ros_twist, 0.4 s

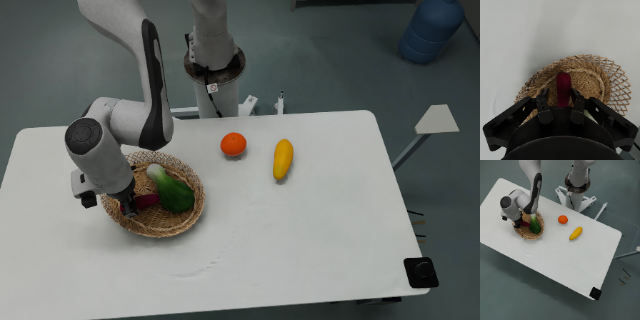R 527 -357 66, 2 -2 -100, -100 -7 -2, 49. Camera 905 -168 887, -45 14 -88, 28 96 1

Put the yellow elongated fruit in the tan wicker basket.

twist: {linear: {x: -0.008, y: 0.153, z: 0.080}, angular: {x: 0.00, y: 0.00, z: 0.35}}
gripper: {position: 0.085}
